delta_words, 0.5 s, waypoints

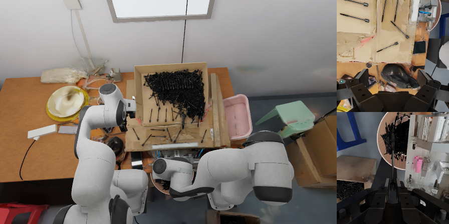R 40 1156 160, 25 97 1, -6 1 100, 10. L -245 955 421, 2 100 -3, 9 -3 -100, 85. Camera 1322, 0 89 46, 100 0 0

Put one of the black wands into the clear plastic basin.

R right 3 down 1 away 3 tipaway 0 close 10
